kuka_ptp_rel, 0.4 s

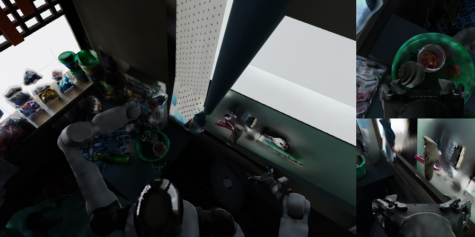R joints -143 48 112 121 54 -31 -50, 299 -462 294, 75 31 -58, 38 -92 0, 102. L joints 132 58 -69 -81 -57 15 54, 533 144 163, -1 -27 -96, -99 12 -3, 85. Camera -83 -44 1375, 53 0 -85, 4 -100 2

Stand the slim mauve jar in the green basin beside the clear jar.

L: PTP_REL {A1 6.88, A2 -10.03, A3 -0.42, A4 14.40, A5 -10.65, A6 8.60, A7 -3.88}
L: GRIP(84.0)
